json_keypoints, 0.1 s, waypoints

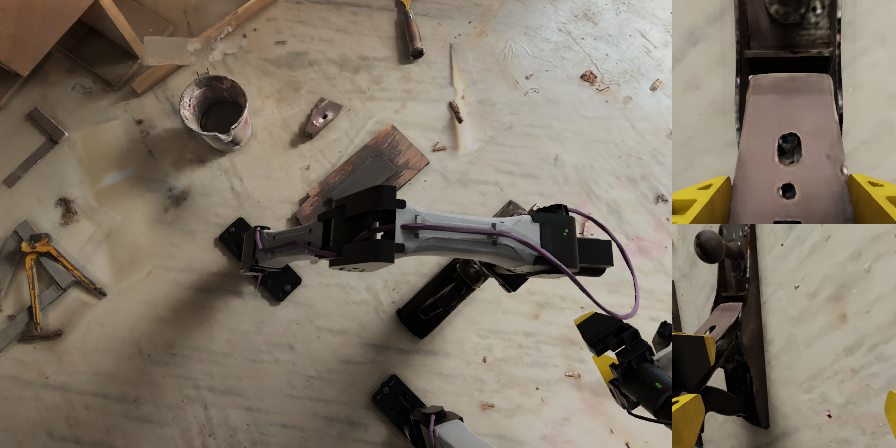R 300 -296 169, 25 50 -83, -5 -85 -53, 94. L 310 -100 103, 11 2 -99, -4 -100 -3, 59. Camera 36 35 820, 16 16 -97, 71 -71 0
{"right": {"points": [269.4, -356.3, 268.5, 302.7, -247.8, 199.7, 297.0, -343.8, 139.3]}, "left": {"points": [296.5, -102.7, 222.7, 308.0, -139.3, 102.3, 311.3, -60.4, 104.6]}}

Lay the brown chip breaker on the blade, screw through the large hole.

{"right": {"points": [268.2, -357.9, 268.1, 302.0, -248.6, 200.5, 296.7, -344.8, 139.0]}, "left": {"points": [296.6, -101.7, 222.8, 308.3, -130.7, 103.0, 310.9, -69.6, 104.0]}}
